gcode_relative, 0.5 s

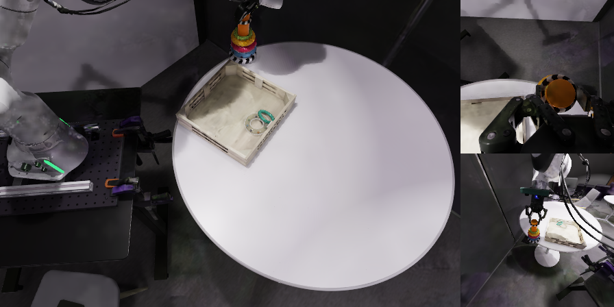R 581 399 180, -34 32 -89, 72 69 -3, 59. Camera 469 -437 826, 4 45 -89, 100 -8 0

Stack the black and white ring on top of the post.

G91 G1 X-0.3 Y0.0 Z-21.0 A0.9 B0.8 C0.2 S41.7
